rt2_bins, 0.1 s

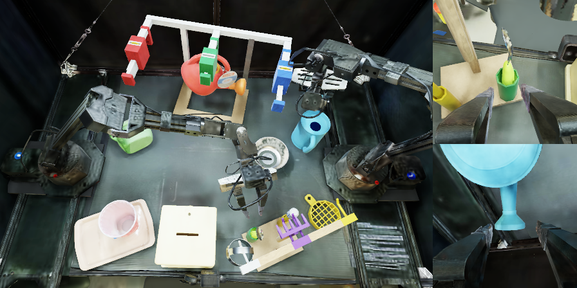R 218 -326 155, 11 -25 -96, 36 91 -19, 44. L -160 -111 128, -84 -21 -51, -23 97 -1, 28. Camera -317 -1 840, 45 -1 -89, 2 -100 2

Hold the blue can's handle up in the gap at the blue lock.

0 128 128 128 128 128 128 68 128 128 128 128 128 128 135
